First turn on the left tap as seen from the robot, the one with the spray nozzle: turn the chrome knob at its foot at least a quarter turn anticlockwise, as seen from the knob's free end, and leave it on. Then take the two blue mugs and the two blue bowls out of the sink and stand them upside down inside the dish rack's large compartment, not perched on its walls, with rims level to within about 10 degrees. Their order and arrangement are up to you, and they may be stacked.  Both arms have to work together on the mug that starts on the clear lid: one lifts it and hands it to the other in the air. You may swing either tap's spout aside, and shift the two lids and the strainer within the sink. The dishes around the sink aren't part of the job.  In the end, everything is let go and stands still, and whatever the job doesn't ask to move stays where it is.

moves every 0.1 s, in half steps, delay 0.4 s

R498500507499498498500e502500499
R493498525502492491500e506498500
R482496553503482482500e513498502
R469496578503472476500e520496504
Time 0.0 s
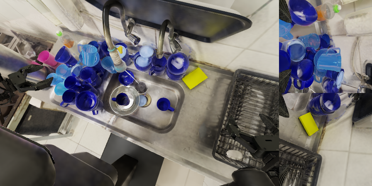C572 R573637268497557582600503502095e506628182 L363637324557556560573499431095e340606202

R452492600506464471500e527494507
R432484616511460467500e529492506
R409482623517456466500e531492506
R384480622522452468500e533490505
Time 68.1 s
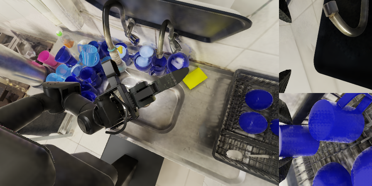C572 R646659273547577543436496576070e559584190 L522579288591487539499405470095e388620280

R496524501
R494520502
R497512503499500502514
R496508501499500502512
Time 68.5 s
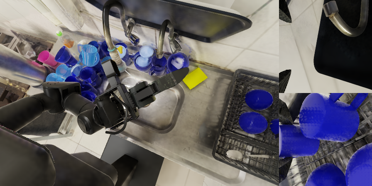C572 R646664273547579540437498578070e559587193 L522579288591487539499405470095e388620280

R497504503500500500510
R498504499
R498504499
hold
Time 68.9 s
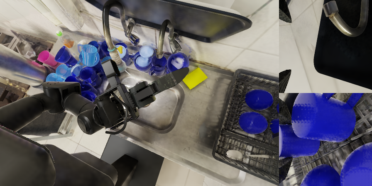C572 R645666273547579540437498578074e558588195 L522579288591487539499405470095e388620280

hold
R498492501
R500480500
R502456501
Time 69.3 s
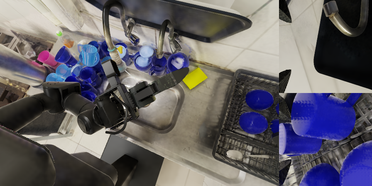C572 R645667273547579540437498578080e558588194 L522579288591487539499405470095e388620280

R504440501
R493412492502500499515
R482392480500500500515
R481382470499498498512
R479386471499498496506
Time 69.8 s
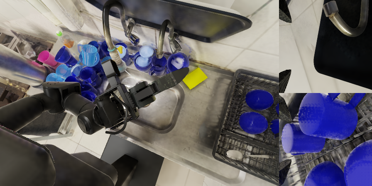C572 R645663273546579539438498578080e559586194 L522579288591487539499405470095e388620280

R489434478
R497482490
R496506495
hold
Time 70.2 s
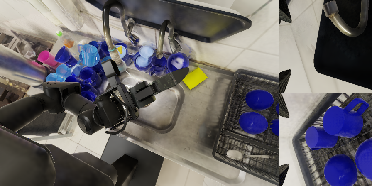C572 R641640270546579540438496578094e561578185 L522579288591487539499405470095e388620280

hold
hold
hold
hold
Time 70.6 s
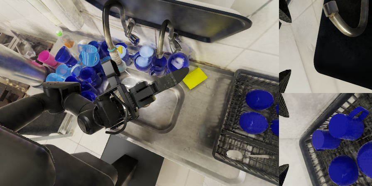C572 R640635268547579540438498578095e561575181 L522579288591487539499405470095e388620280

hold
hold
hold
hold
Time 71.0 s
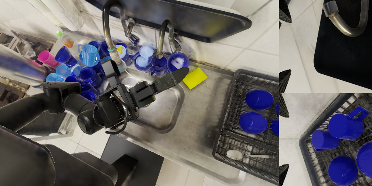C572 R640635268547579540437498578095e561575181 L522579288591487539499405470095e388620280

hold
hold
hold
hold
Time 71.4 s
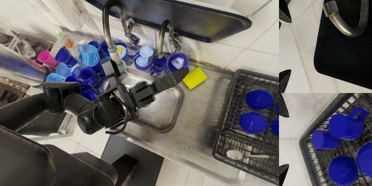C572 R640635268547579540437498578095e561575181 L522579288591487539499405470095e388620280

hold
hold
hold
hold
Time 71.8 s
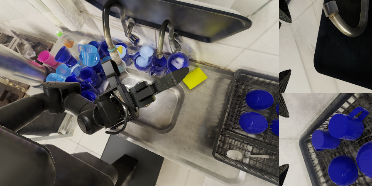C572 R640635268547579540437498578095e561575181 L522579288591487539499405470095e388620280

done
